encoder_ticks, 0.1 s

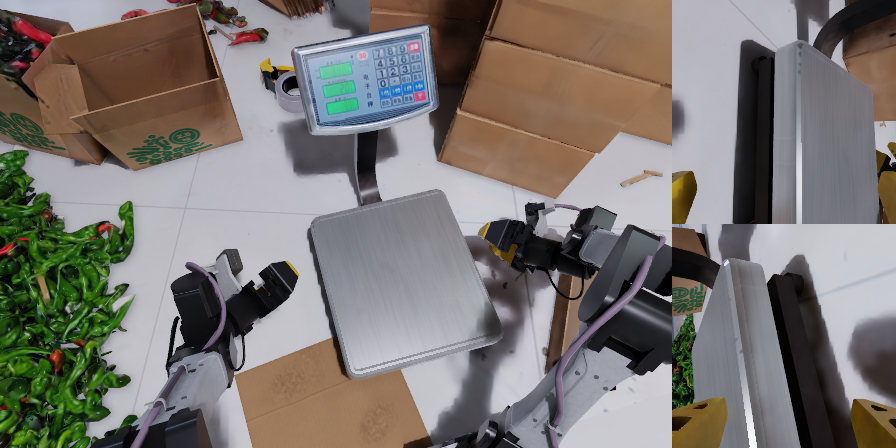R joints -48 126 69 -26 -59 -7, 360 -367 95, 67 53 -51, -23 -51 -83, 65. L joints 0 99 39 15 41 -33, 376 77 154, 54 -65 -53, -1 -64 77, 94. Camera 97 23 896, 44 -11 -89, -28 -96 -2
1505,3484,2829,1753,1382,1966,65,2046,3170,2488,2219,2515,1674,94

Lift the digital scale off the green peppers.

1521,3553,2844,1811,1285,2013,66,2005,3275,2474,2374,2541,1555,93
